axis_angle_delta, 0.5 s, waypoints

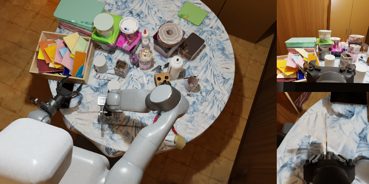R 325 24 15, -9 30 -95, 95 30 0, 20. L 415 195 198, 94 -19 -27, -19 -98 2, 89. Camera 89 -260 1391, 29 9 -95, 30 -96 0

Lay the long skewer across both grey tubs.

right position: 0.0 0.1 -0.6; rotation: 0.98 0.20 0.00 0.3; gripper: 0.7
